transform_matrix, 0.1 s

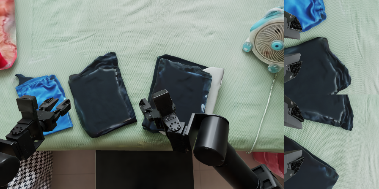R 363 -43 147, 56 28 -78, 38 -92 -6, 45. L 362 338 127, 58 -9 -81, -12 -99 2, 31. Camera 299 -13 871, 11 1 -99, -3 -100 -1
right matrix: 0.735 0.379 0.562 0.363 0.262 -0.924 0.280 -0.043 0.625 -0.058 -0.779 0.147; gripper: 0.045
left matrix: 0.806 -0.123 0.579 0.362 -0.086 -0.992 -0.090 0.338 0.585 0.023 -0.811 0.127; gripper: 0.031

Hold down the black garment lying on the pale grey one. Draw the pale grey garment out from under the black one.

right matrix: 0.754 0.307 0.581 0.361 0.199 -0.949 0.243 -0.068 0.626 -0.067 -0.777 0.153; gripper: 0.046
left matrix: 0.786 -0.207 0.583 0.364 -0.149 -0.978 -0.146 0.300 0.600 0.028 -0.800 0.133
